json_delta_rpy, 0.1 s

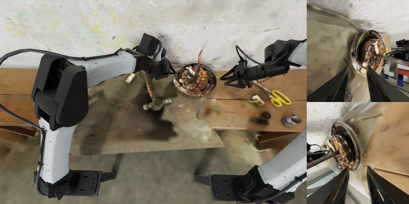R 425 -323 89, 24 63 -74, -20 -71 -67, 41. L 468 -65 83, 27 -71 -65, -16 -70 69, 41. Camera 55 0 546, 48 2 -88, 3 -100 -1

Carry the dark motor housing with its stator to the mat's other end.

{"right": {"position": {"x": 1.4, "y": 3.5, "z": -4.8}}, "left": {"position": {"x": 2.1, "y": -4.5, "z": -4.1}, "rotation": {"roll": -0.1, "pitch": -0.3, "yaw": 0.0}, "grip": 0.41}}
